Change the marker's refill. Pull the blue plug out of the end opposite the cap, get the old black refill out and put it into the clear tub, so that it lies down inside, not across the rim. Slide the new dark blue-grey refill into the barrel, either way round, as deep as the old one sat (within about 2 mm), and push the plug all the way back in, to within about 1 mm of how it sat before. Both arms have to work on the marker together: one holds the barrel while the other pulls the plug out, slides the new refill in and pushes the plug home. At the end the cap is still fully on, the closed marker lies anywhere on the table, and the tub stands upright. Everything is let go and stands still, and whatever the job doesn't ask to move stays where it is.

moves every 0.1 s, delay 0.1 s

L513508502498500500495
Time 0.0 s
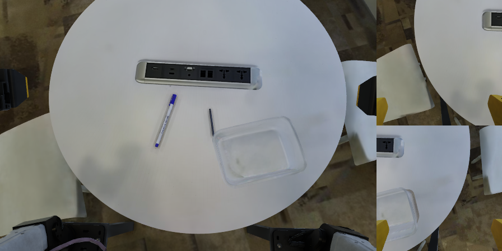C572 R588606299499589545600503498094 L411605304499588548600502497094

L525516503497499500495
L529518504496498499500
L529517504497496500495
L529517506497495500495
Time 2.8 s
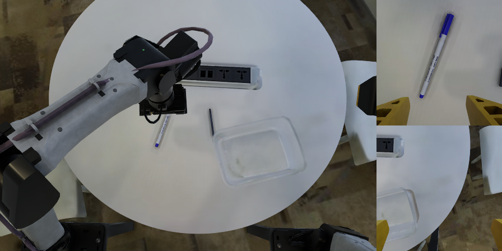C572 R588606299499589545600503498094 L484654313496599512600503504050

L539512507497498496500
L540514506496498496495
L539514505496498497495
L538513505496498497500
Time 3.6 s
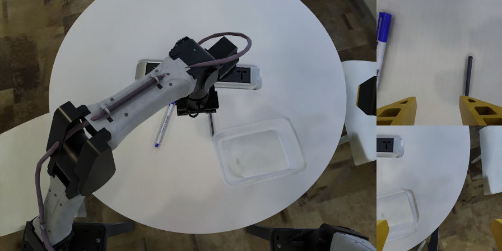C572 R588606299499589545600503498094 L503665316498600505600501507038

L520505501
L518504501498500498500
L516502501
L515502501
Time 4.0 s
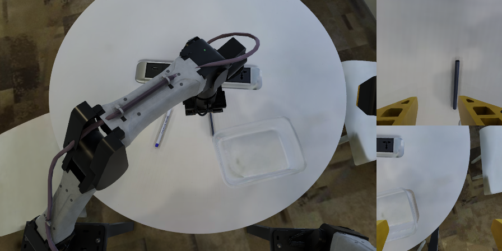C572 R588606299499589545600503498094 L507667317499600503600501508037

L515502501499500497500
L515502500
L513502500
L510500499
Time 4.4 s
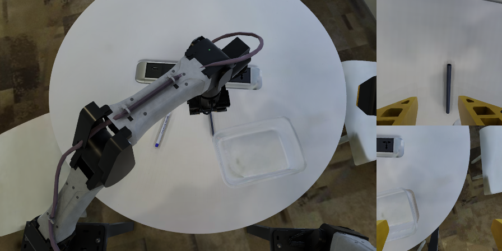C572 R588606299499589545600503498094 L510669318499600502600500509037

L508499499
L507498499
L507498499
L507498499
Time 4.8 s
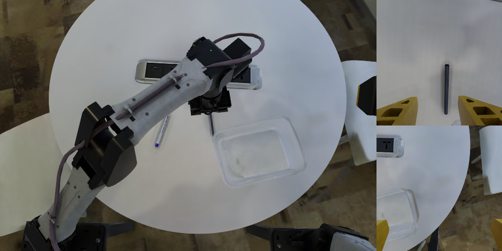C572 R588606299499589545600503498094 L511669318500600502600500509037

L506498499
L504500499
hold
hold
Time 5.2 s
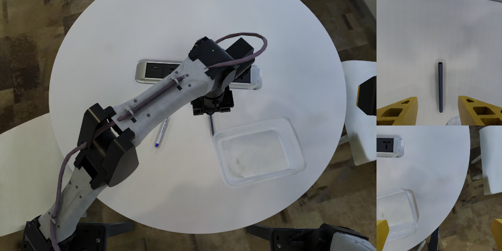C572 R588606299499589545600503498094 L512669317501600502600499508037

hold
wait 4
L501509501499500502494
L502516501498500503494
L502521501498500503500
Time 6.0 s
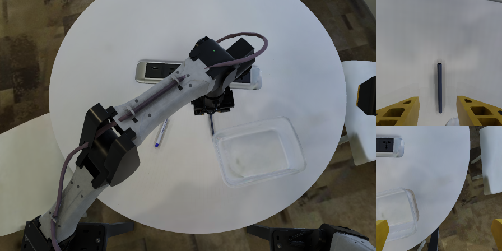C572 R588606299499589545600503498094 L513670318500600502600499508032

L502519500498500503500
L502513500
L502509501500500501500
L501508501
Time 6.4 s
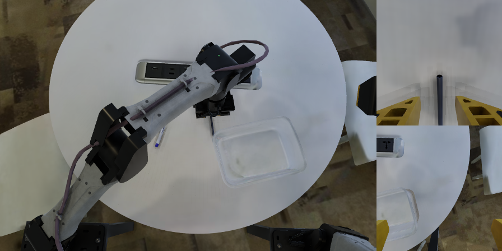C572 R588606299499589545600503498094 L513676317497600499600503508031

L501509501
L501509501500500501495
L500510501500500501495
L500510501
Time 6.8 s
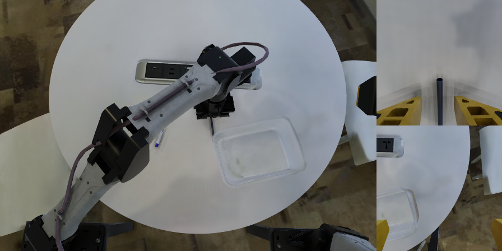C572 R588606299499589545600503498094 L513678317496600498600504508028

L500506501
L500504501
L499504500
L499504500
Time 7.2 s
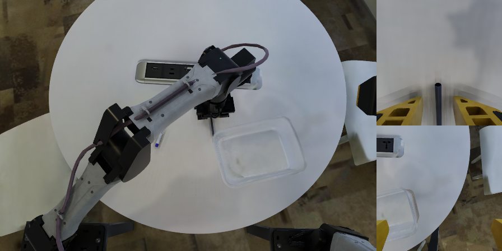C572 R588606299499589545600503498094 L513679317496600498600504508027

L499504500
L499504500
L497504499
L497504499
L497504499
L497504499
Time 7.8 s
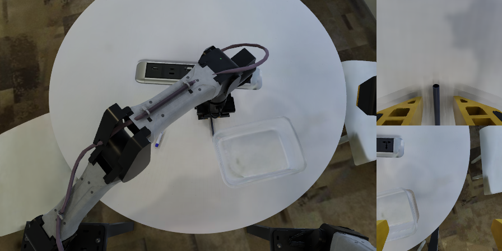C572 R588606299499589545600503498094 L514679317497600498600503508027

L497503499
L497503499
L497504499
L497504499499500501474
L497503499499500501474
L494503499499500502493
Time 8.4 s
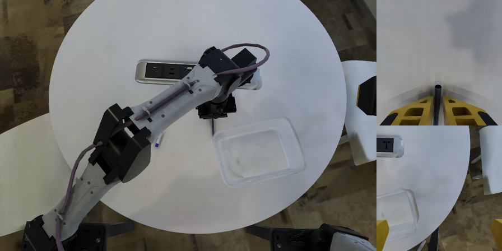C572 R588606299499589545600503498094 L515679318498600499600502508006

L494502500
L493502498
L493503498
R487507502498501501500 L490491499499501503497
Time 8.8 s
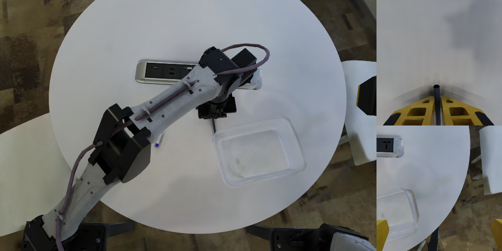C572 R588606299499589545600503498094 L515679318498600499600502508004

R473513504497502501500 L486480499499503503497
R470515504497503501500 L486474501499504502497
R470514503497506501492 L483471506502506499497
R470514503497508501492 L480468509504509496497
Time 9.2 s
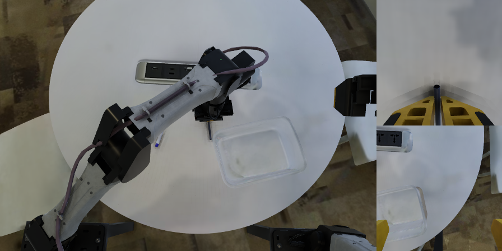C572 R579611300496591541600504501092 L511679315493600494600508506004

R472513504498508501500 L475467509504509496497
R472515505497509501500 L469467511504510496497
R470517506496509501500 L465471510505511495497
R472517506496508501500 L466474508504512496497
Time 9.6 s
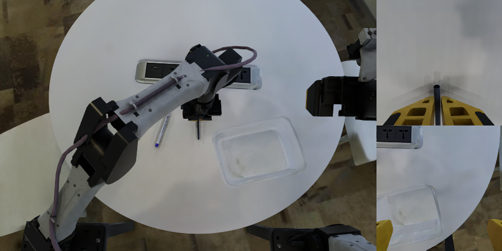C572 R568616301496593538600505498087 L503677315493600494600507498004

R471518507496509501492 L464475507504513496497
R469518507496509501492 L464477508504513496497
R470517507497508501500 L466477507504513496497
R470518507496508501500 L465477508505513496497
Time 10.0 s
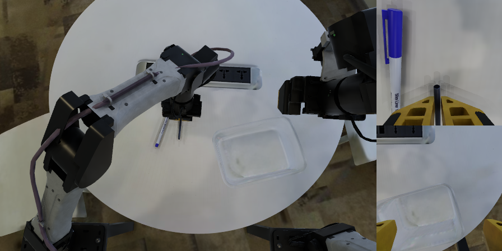C572 R556622302497594533600506495079 L491676315493600494599506488004

R468518506496508501500 L464478507505514496497
R470517507497507501500 L467478506504513496497
R468516508497507502492 L466479508505513497497
R467515508498507502492 L464481508505514496497
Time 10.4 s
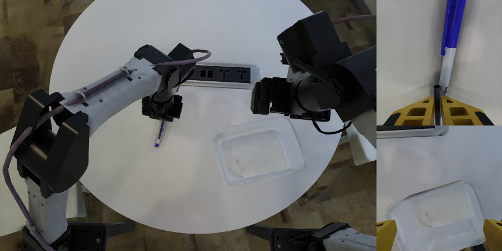C572 R546628304497596528599506491077 L479676314494600494597505478004

R468513508498507501500 L466481507505513497497
R466511509499507502500 L465481507505513497497
R463509512499507502500 L464481507505514497497
R465507512500506503500 L466482507505514497497
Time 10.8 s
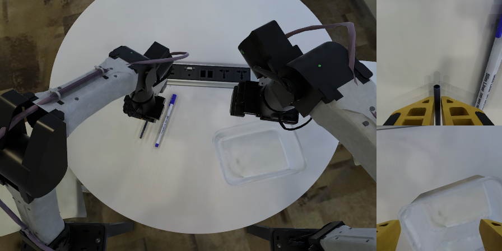C572 R535635304498598521599505487072 L468675314494600494595503468004

R463509512500506503492 L465482508505514497497
R461509511500506503492 L464483507505515497497
R462508511500505504500 L466483507505514497497
R461510511499506504500 L465483507505514497497
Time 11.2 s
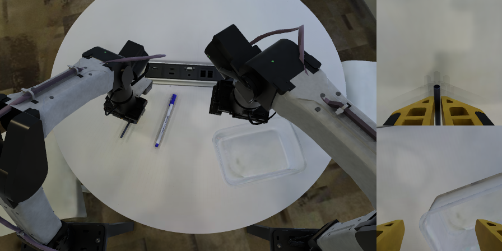C572 R524641306498598518598505483064 L456675314495600494591502459004

R460510511498506504500 L464484507505515498497
R460509509498505504500 L466484506505514498497
R460511507497505504493 L468486506506514498497
R459511507497505504493 L470488506506514498497
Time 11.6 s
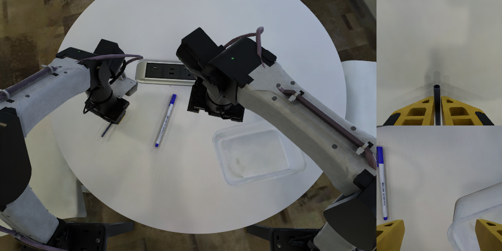C572 R513647309498599515598505479063 L445675314496600494586500449004

R461510507497505504500 L473489506505512498497
R460513506497504504495 L481494506505509499497
R461512506497504504495 L490497507506507499497
R463512505497504503500 L494499506505505499497
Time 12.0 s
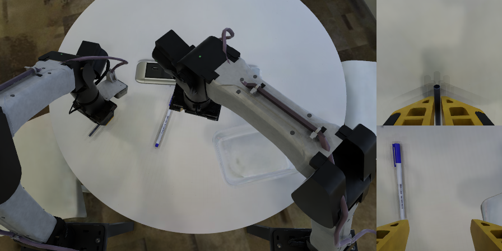C572 R501652311496599511597507476055 L437677315497600495581500442004

R473507503498504503500 L495495506504503499497
R477505503498503503500 L495494506504501499497
R478503503498503503500 L496494506504501499497
R477504504499502503500 L496494505503501499497
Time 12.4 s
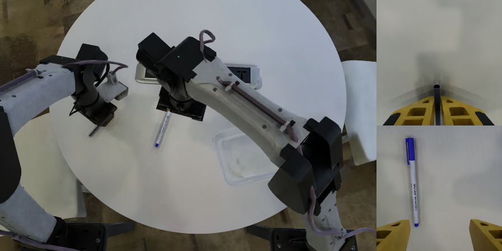C572 R494655312495600508596507473054 L437679315497600496580500440004

R479506502499502502500 L496494505
R483505501 L496494505503500499497
R485503501499502502500 L496495504
R486502501 L496495504
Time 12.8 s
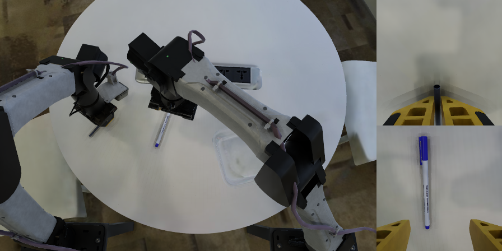C572 R489657313494600507596508472054 L437679315497600497580500440004

R485502502 L496496504
R485503501499501502500 L496496504
R487503501 L496496504
R490502500 L496496504
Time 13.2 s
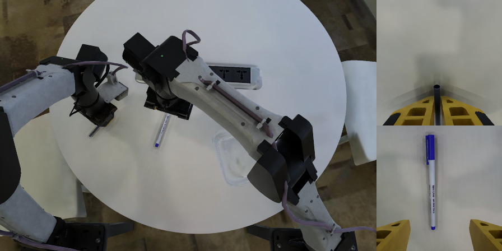C572 R487658313494600506595508471054 L437679315497600497580500440004

R492500500 L496496504
R493499500 L496496504
R493499500 L497496503
R494500500 L498496502
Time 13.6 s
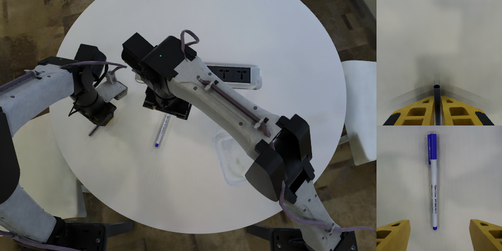C572 R486659314493600506595508470054 L437679315498600498580500440004

R495501499 L498496502
R497501499 L499496501
L500496501
L501497501
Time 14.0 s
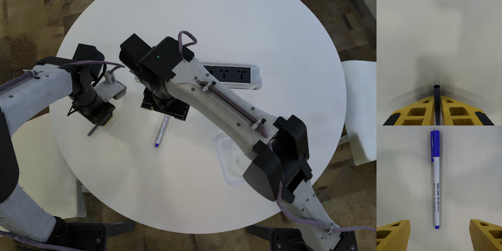C572 R485659313493600506595508470054 L436679316498600498580501440004

L501497501
L501497501
L501497501
L501498501
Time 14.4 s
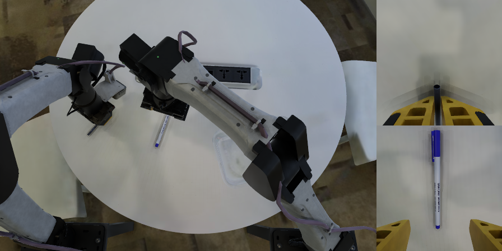C572 R485659313493600506595509470054 L436679316498600499580501440004

hold
hold
hold
L501500500500501500517
L501500500500501500517
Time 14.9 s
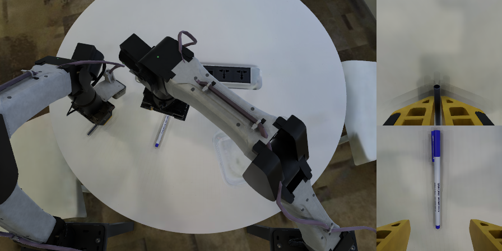C572 R485659313493600506595509470054 L436679316498600499580501440006

L501500500500500500512
hold
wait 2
L499485500
L499470499
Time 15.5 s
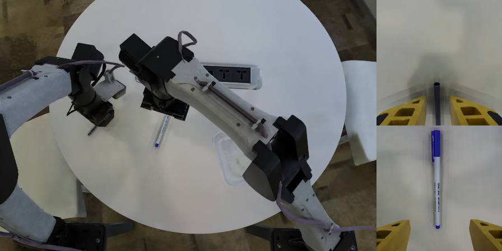C572 R485659313493600506595509470054 L436678316498600499580501440020

L500465503
R496513496498500497500 L498460507506500499505
R491527492496501495500 L493460501505500498505
R489532491495501494500 L492466499504500498500
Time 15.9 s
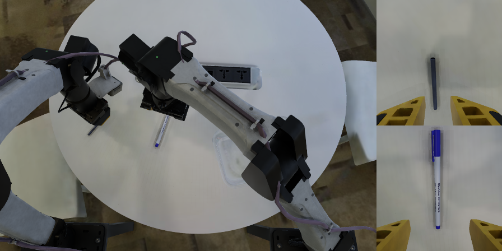C572 R484660313494600505595508470054 L435668313498600498580501440023

R491534491496501494485 L489464499505499498506
R492531495498501497485 L488463495504499498505
R494524498499502498493 L489466496504500498500
R498520498499501498492 L489464497505500498506
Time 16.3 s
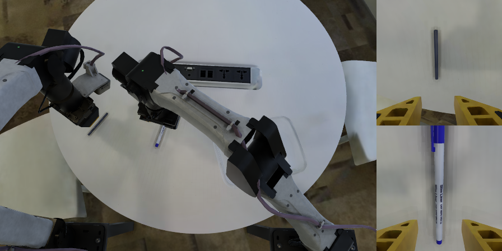C572 R481671310499600500595500470039 L431657310498600500581501441029

R501520498499501498492 L490466496504500498506
R501517499 L490468495503500497500
R504513497 L495477500504500497500
R504509497 L496481501503501497505
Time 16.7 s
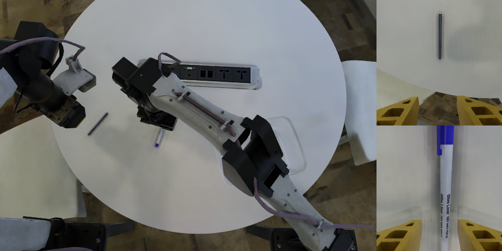C572 R480676310500600499595500470032 L427647307498600502581503442035

R503507497 L497482500502501497505
R503507498 L497482500502500497500
R503507498 L498482501503500497500
R503506498 L499485501503500497500
